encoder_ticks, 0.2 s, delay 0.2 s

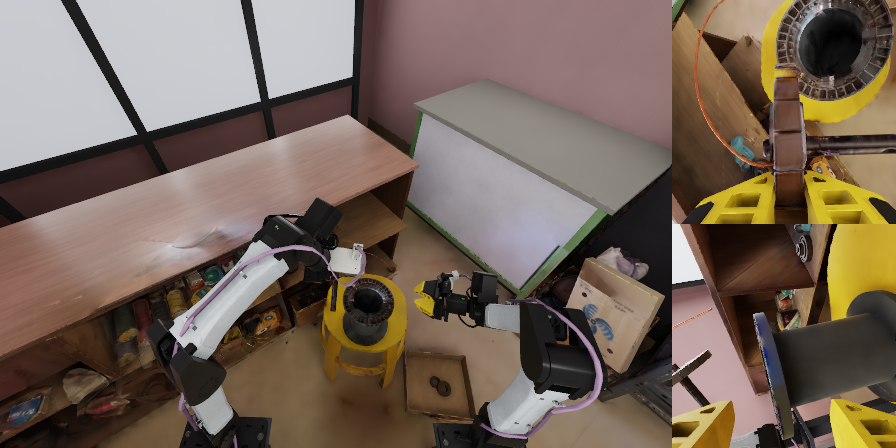R joints -8 102 40 12 -71 48, 340 -197 167, 33 91 -25, -19 -19 -96, 50. L joints -38 100 111 -73 3 59, 318 55 347, 34 -32 -88, -92 6 -38, 12. Camera -79 33 940, 67 2 -74, 3 -100 0
1960,3203,2498,2183,1239,2591,50,1621,3186,3311,1217,2078,2719,12

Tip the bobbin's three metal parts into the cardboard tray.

1865,3124,2579,1878,1265,2383,50,1515,3277,3350,1271,2000,2599,0
